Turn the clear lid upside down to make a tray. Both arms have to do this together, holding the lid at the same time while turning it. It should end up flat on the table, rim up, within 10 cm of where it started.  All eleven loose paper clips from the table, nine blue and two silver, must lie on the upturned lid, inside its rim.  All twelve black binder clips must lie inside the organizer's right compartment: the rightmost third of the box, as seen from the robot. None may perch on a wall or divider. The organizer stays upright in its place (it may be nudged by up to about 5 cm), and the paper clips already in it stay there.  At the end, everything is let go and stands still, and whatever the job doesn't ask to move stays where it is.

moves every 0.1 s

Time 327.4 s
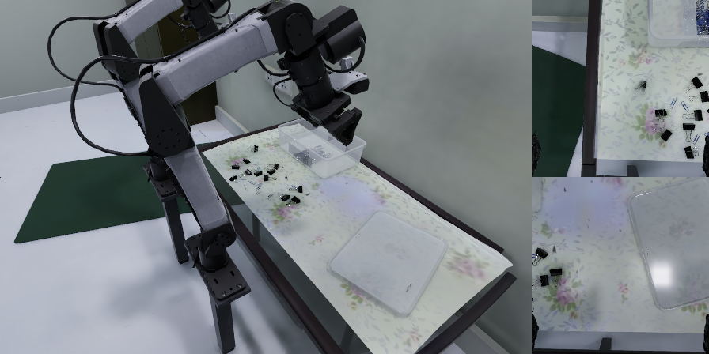C537 R534582398541588523551499414094 L472580506541587526552501415094

R511504502506503500460 L520496507506505495474
R523509504512506500460 L539491515512510490474
R534523497515511504460 L562497516516517488486
R542534490517516507471 L578503513517523488500
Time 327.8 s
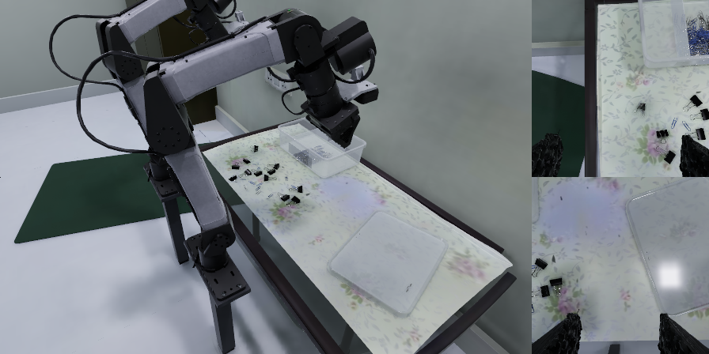C537 R540587396540588526545506411038 L482580507549582529544505410069

R544541485519518509480 L588509509517526488500
R543542484520518509494 L592509507517527486500
R538541481521518507500 L592508500518527484500
R535540479522519506500 L592507493518528483500
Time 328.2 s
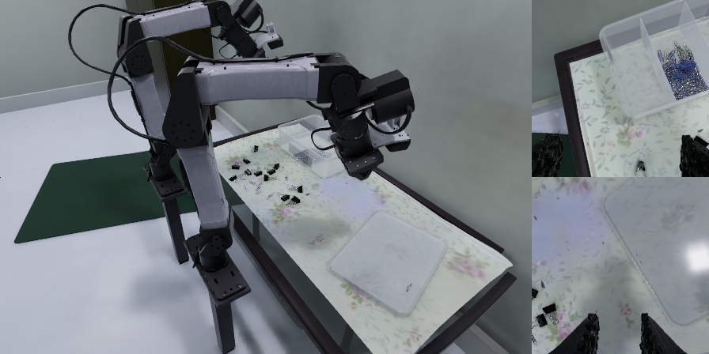C537 R551604387535588531523525406026 L507588507562575524520515403069

R530541475522519506500 L590507482518529482500
R528541473523520505500 L589507476518529481500
R522542470523520505500 L585509468518528481500
R517542469524520504500 L582509462518528480500
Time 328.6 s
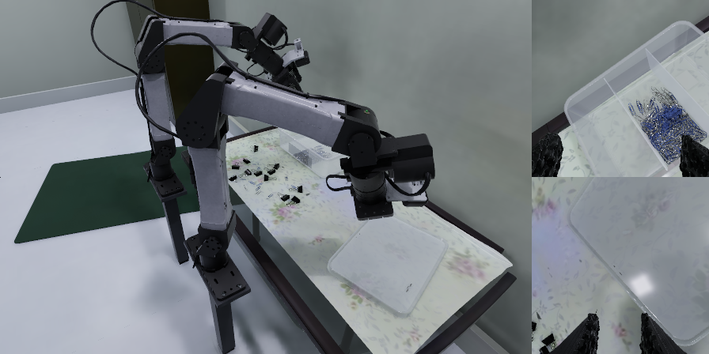C537 R557618377535586538500540409026 L528595500574566516498526403069

R512541468525521503500 L576509454518528479500
R508541467525521502500 L571509449518528478500
R500542467525522503500 L563509442517528477500
R494542467525522503500 L559508437517527476500
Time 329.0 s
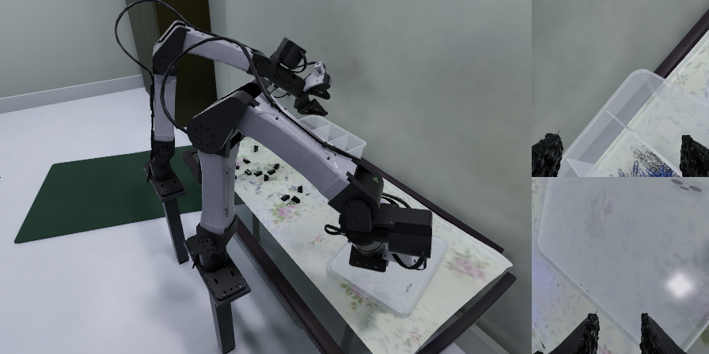C537 R557636362540579547472559424026 L550606482585552501475543413069

R489538472524520503500 L550509432516527475500
R488534477522519503500 L544509428516526474500
R490524486517514502500 L534509424515526473500
R492517492514510501500 L527507422515526473500
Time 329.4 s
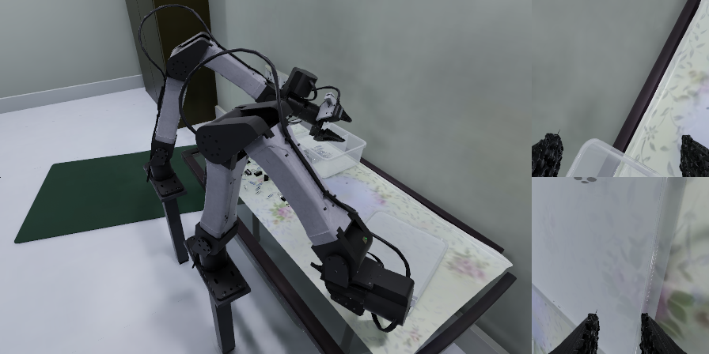C537 R552648353546574550455568442026 L561616459591539484462559429069

R496507499511506500500 L516506420514525472500
R498502502509503500500 L509505418513524471500
R499500505507502500500 L498508418512524471500
R498500506507501500500 L491510418511523472500
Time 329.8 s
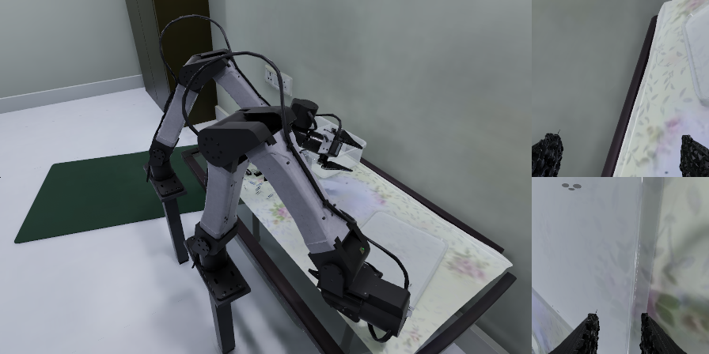C537 R552649352547572551453569445026 L562625433591524465460574447069

R498499506506501500500 L483513424509522475500
R497500506507501500500 L479514429508520478500
R497500505506501501500 L479512441506517481500
R497501504504501501500 L481510450505514484500
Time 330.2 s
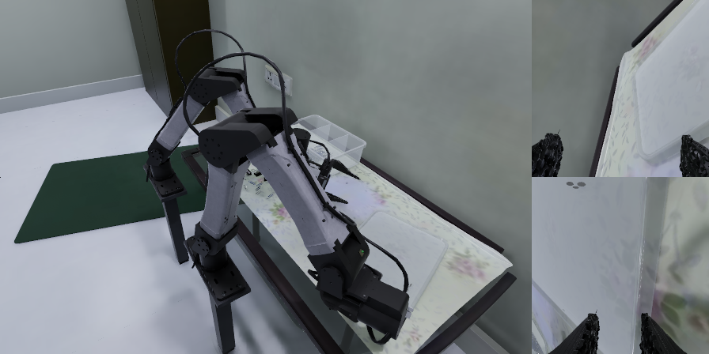C537 R552649353548570553454572448026 L556634412585515449462584461069

R498500503 L485507463503511487500
L488506473502509490500
L492502484501506493500
L495500491500504495500
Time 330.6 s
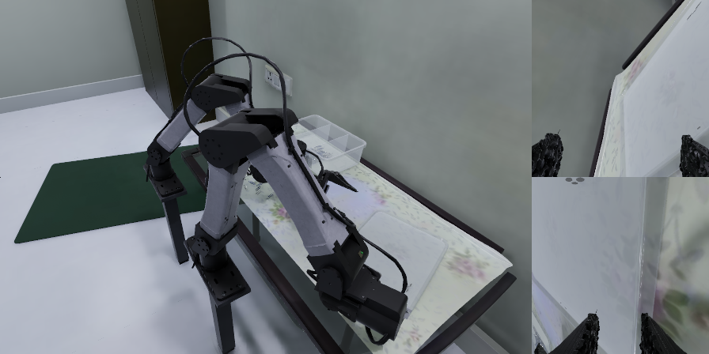C537 R551649353548569554453572449026 L553636405582511444465587465069

L496499494500503496500
L496500494500503497500
L496501494500503497500
L496501494500503498500
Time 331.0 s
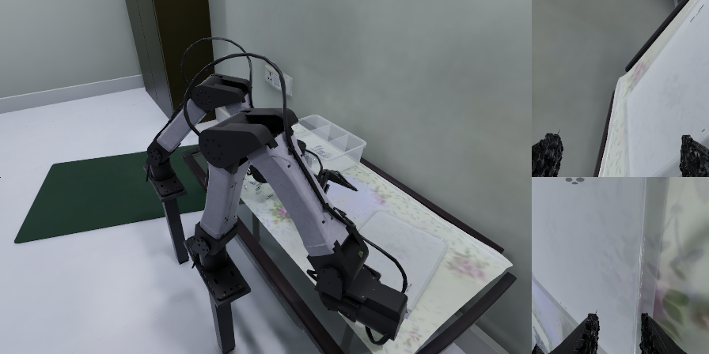C537 R551649353548569554453572450026 L553635405582509444466588465069

L496502494500503498500
L497503496
L498502498
hold
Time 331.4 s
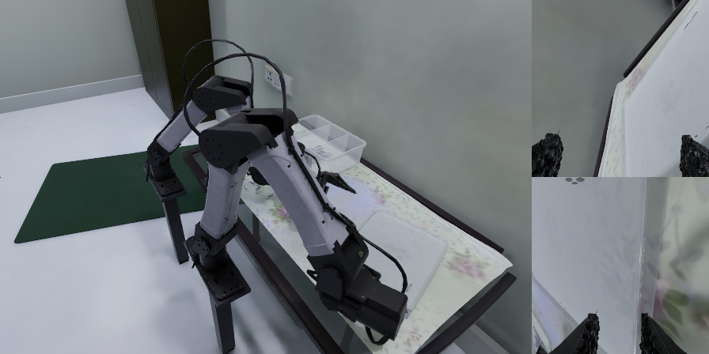C537 R551649353548569554453572450026 L552636403581508442467588466069

hold
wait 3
R501505498499500499500
R502510496498499497500
R502515496
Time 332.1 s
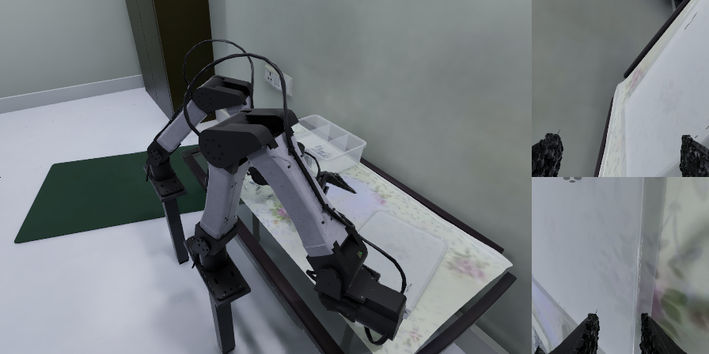C537 R551650353548569554453572449026 L552636403581508441467588466069

R502519495499500498500
R502522497500501500500
R502523500501502501500
R506517504
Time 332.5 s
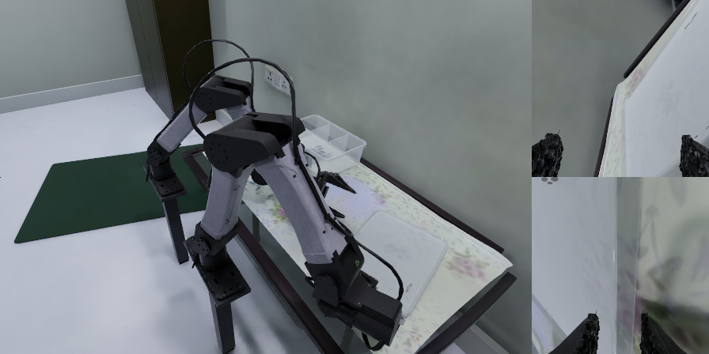C537 R551654353549569553453572450026 L552636403581508441467588466069

R510512508
R511508512500499500500
R510508515
R506508511
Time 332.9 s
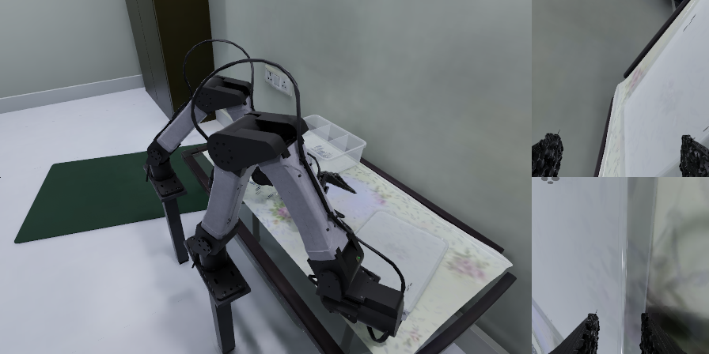C537 R553655357549568554453573450026 L552636403581508441467588466069

R504507505
R503506501
R502506501
R502506501
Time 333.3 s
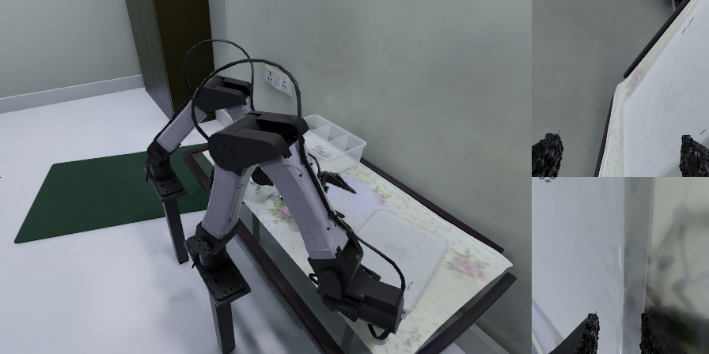C537 R554656357549568554453573451026 L552636403581508441467588466069

R502506501
R501506501
R500506501
R499505500
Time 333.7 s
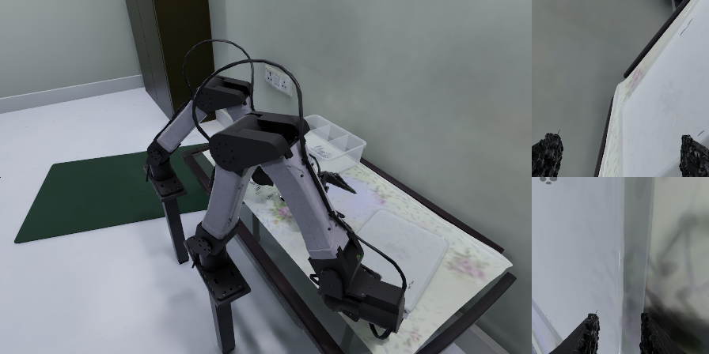C537 R555656357550568554454573450026 L552636403581508441467588466069

R499505500
R498505500
R498506499500499502474
R498506498500499502474
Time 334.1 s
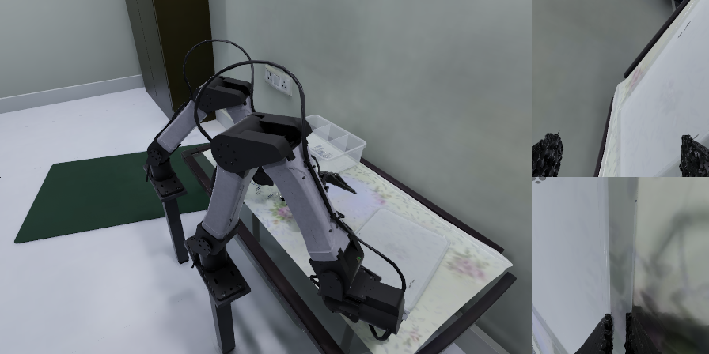C537 R555657357549568554453573450009 L552636403581508441467588466069

R499503497500499501491
R499502496499499502491
R499502496498499501491
R498502496
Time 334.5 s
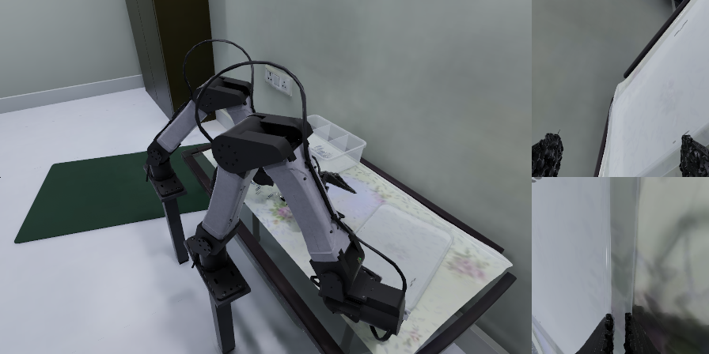C537 R555656357550567555454574451009 L552636403581508441467588466069

R498502496
R498502496
R498502496
R498502496
R498502496
R489500498496501512492 L500500500
R480498501493503521492 L499499499
R479484502488503526492 L499499499
R478471502484504528492 L498499499
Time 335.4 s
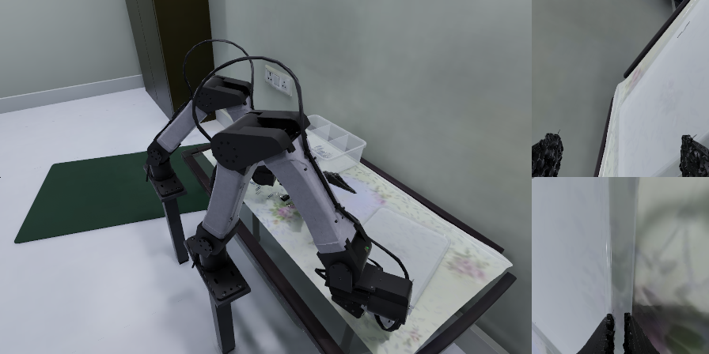C537 R553656358540578549446563444008 L552636403581508441467588466069

R481457502482504527492 L497498498
R488446501481504524493 L497498497
R495440502480503520494 L497496497
R497440504480503519494 L497495496
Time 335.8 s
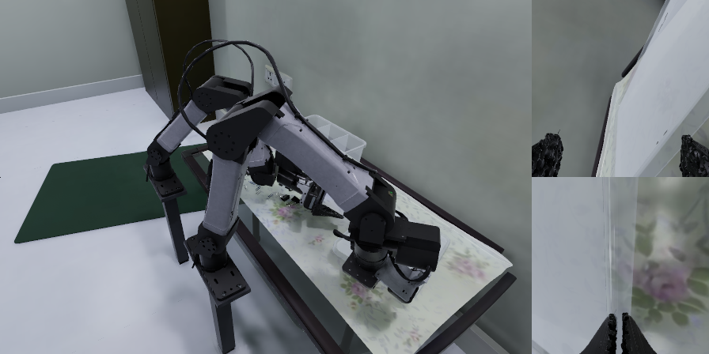C537 R555643360522592532436538433006 L552637403581508441466588467069

R501443507482502515495 L496498496500499501500
R505446508484502512495 L496500496501498502500
R507458507488501509495 L506500491
R507471506492501507495 L516498486
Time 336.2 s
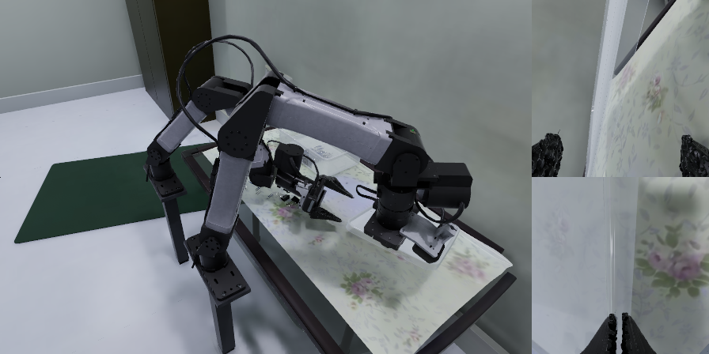C537 R561629363516597519436525427006 L551639402581511442464588467069

R499483502495502506495 L525493482
R494488499497503504495 L530495479499500498500
R493489498499503502495 L525502482
R495489498499503501495 L521505484500500500500
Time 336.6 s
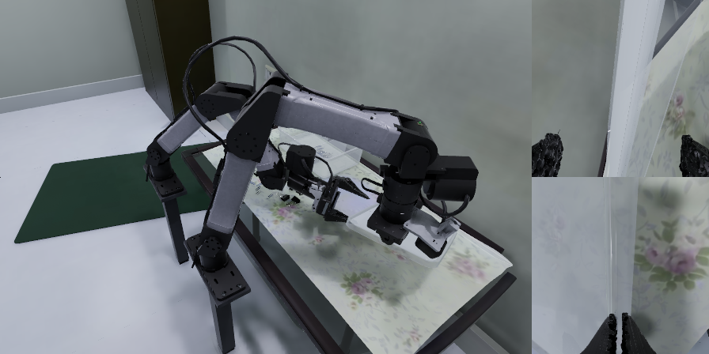C537 R561627364511598515435518426006 L559635396581508441467589467069

R497488499 L513505490
R498488498 L508502493
R499489499 L504502496
R499492499 L504501497
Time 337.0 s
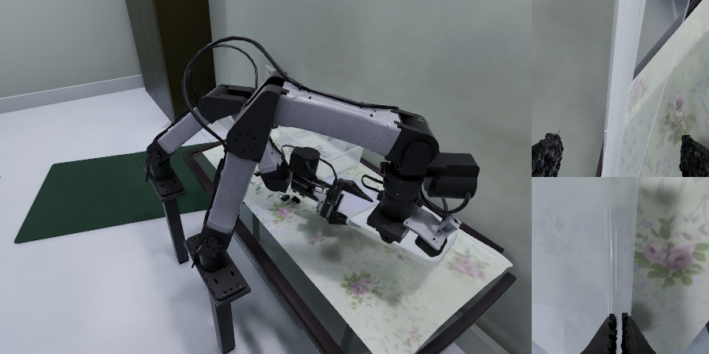C537 R561626364510598514434517427006 L561636395580508441467588467069

R499494500 L504501496
R500495500 L504500496
R501495499 L503501497
R501495499 L501501498
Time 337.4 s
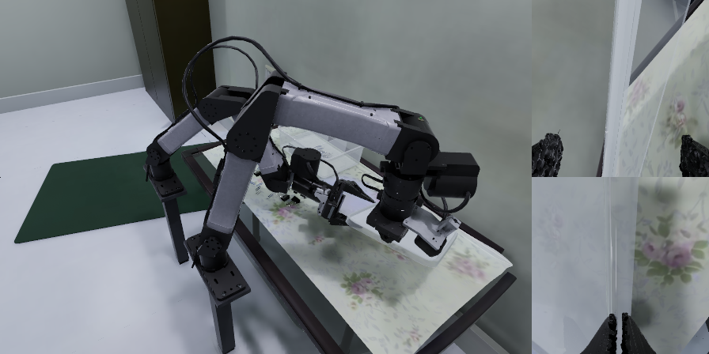C537 R561626364510598514433517427006 L561636394581508441467589467069

R501496500
R501496500
R500496500
R500496500
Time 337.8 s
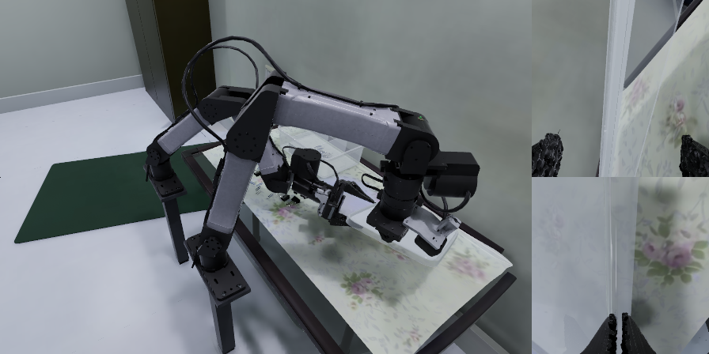C537 R561625364510598514433517427006 L562636394581508442467589467069

R500497500
hold
hold
hold
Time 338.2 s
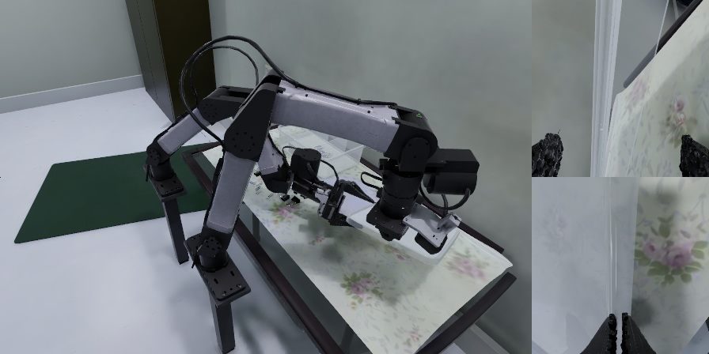C537 R561624364511598514434518427006 L562636394581508442467589467069

L500500500499500500460
L500500500499500500460
L500500500499500500460
L500499500499500500471
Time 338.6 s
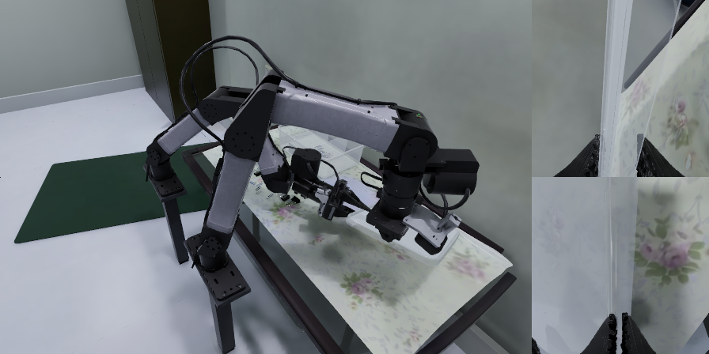C537 R561624363511599513433516427006 L562636394581508442468589467019

L500500501500500501480
R502501502 L500500502499500502484
R502501502 L500500502498499502485
R502501502 L500500502498499502485
R502501502
R502501502 L500500503
R502501503
R501501503
R501501502
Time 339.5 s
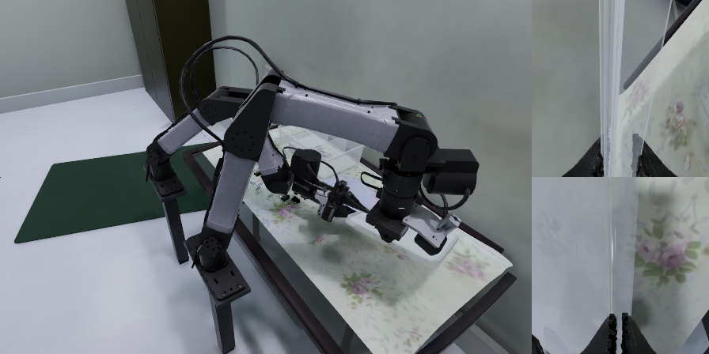C537 R560624363510599512433516428006 L562637393581508441468589468016

R500501502
R501501502
R500501503
R500501502 L500498500
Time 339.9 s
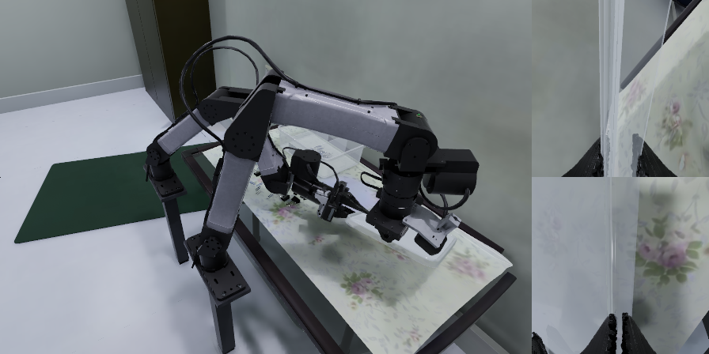C537 R560624363510599512433516428006 L561637393581508441466588466016

R500501502 L500497500
L500497500
L500497501
L500497500
L500497500
L500497500
L500497500
L500497500
L500498500
L500498500
L500497499
L500498499
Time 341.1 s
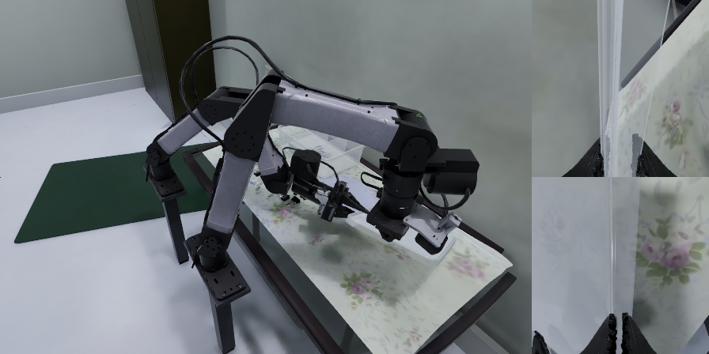C537 R561624363511599513434517427006 L561637393581509442466588466016

R497494499507492493540 L500498500
R494488497513485486540 L500498500
R492478466510488476538 L499502499501501501490
R495467432503495468512 L498509498502502503490
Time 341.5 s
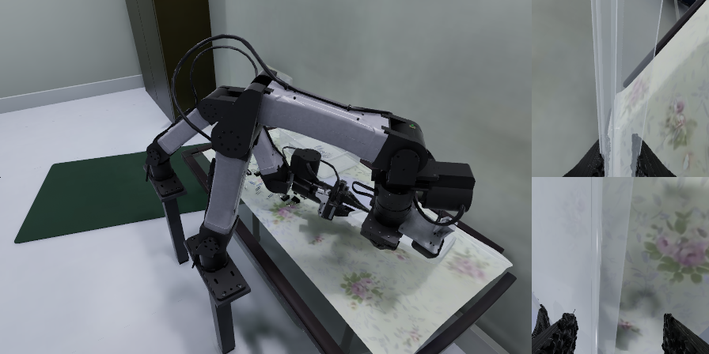C537 R558622360522593530444537426052 L562636394581508442467588465015

R522461420493496462506 L497500497502503504490
R546461426485493460500 L496491496502505506490
R568459447480488460500 L501463502499506503490
R581452456477487458500 L507438507496508498490
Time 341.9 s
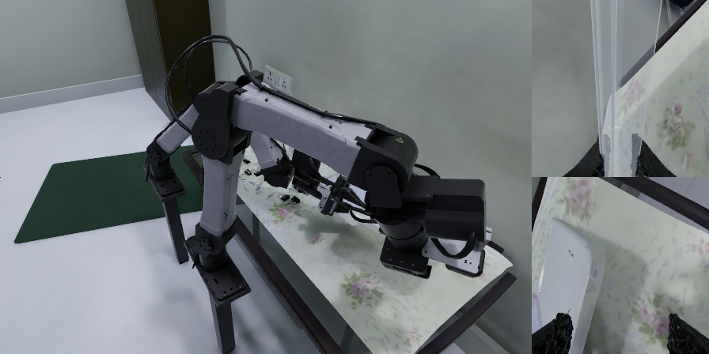C537 R569610341555579526466550421055 L561633394580513441460585465015

R583445464477489456500 L517418519493508493490
R580438470478491455500 L527404527492508488490
R574427483480492454500 L527399532492508485490
R569416493481493452500 L522401533493509485490
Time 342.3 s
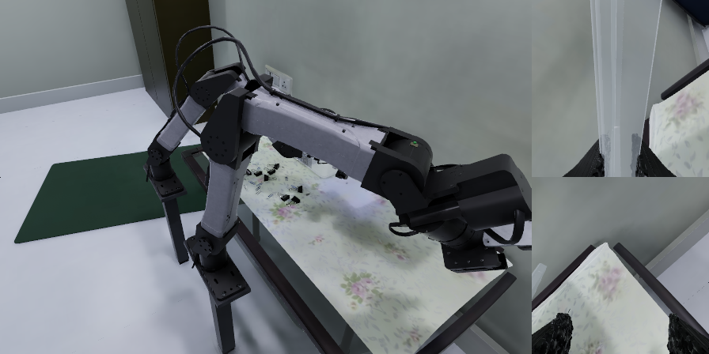C537 R589594335580555524496545411055 L570608405579503439464583458015

R559410509483493452500 L513405533495510486490
R550407520485494453500 L507406533496510486490
R537407528489495454500 L499405535497510486490
R525408533492496455500 L493404537498510485490
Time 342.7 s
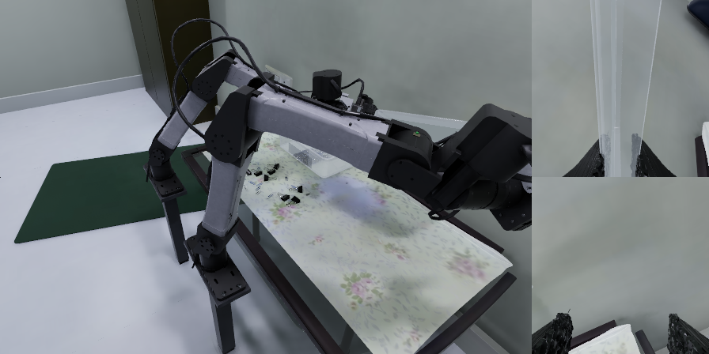C537 R603572344593521531525528407055 L575584418576492435469582453015

R512411539496497456500 L485404538500510486490
R502408543497498456500 L480404540501509485490
R490404547499498456500 L474404543503508485490
R481399548501499455500 L469405544504507485490
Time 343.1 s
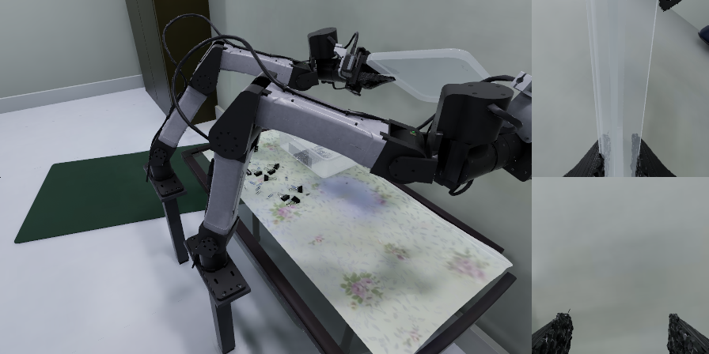C537 R607558359591495541541515410055 L572562430569484430471583453015

R472401547503500456500 L461409543505506486490
R466406546506501456500 L456415541506506487490
R461413544509502458500 L448420536507506488490
R457418542512502459500 L443425532509506489490
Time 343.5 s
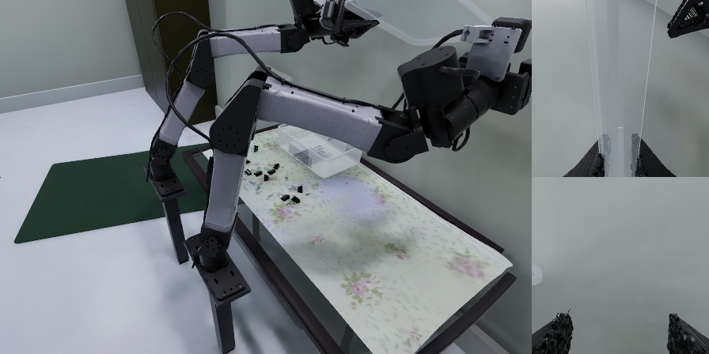C537 R601536380578465552554494416055 L562535446565478427479587455015

R451423540514502461500 L440432526510505491490
R446426538516502461500 L440436523510504491490
R443433538518501463500 L447447518509503492490
R441438537519500465500 L455458514508502493490
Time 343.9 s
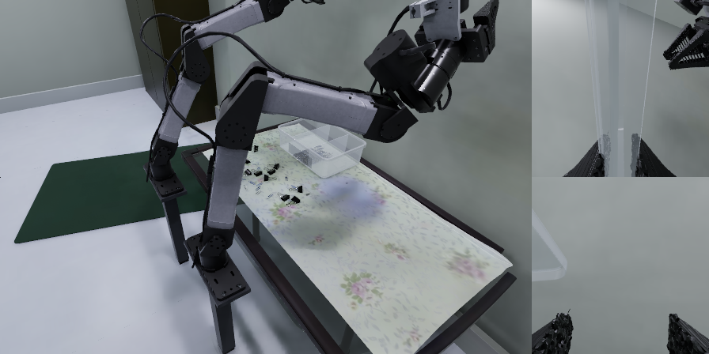C537 R586519404553437557557477421055 L542511457560477424489592463015

R444445534519500469500 L468472510507501494490
R449451531520499472500 L478481509506500495490
R459457522519499477500 L489490506504500497490
R469464517519499482500 L497497504503499498490
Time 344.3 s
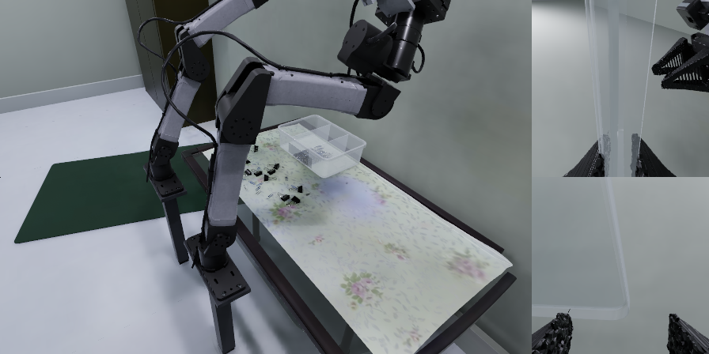C537 R568506422526422557556464425055 L533503458558478422494595468015

R486477507517500490500 L506505505
R497485503516501496500 L510508506
R505489494515502500500 L509507506
R509491489514502502500 L509507506
